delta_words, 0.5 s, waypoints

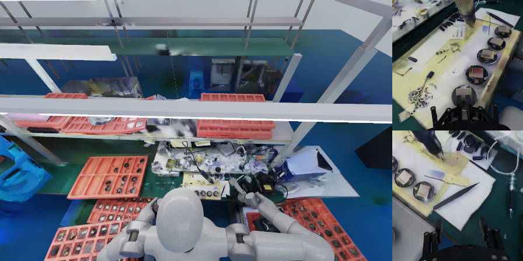R 253 1202 382, -35 82 46, 80 1 60, 59. L -82 1249 394, 73 50 47, 54 0 -84, 6. Camera 1276, -1 76 65, 100 1 0

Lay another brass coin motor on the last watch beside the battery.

R tipaway 0 open 1 L right 2 down 1 near 1 tipaway 0 open 15
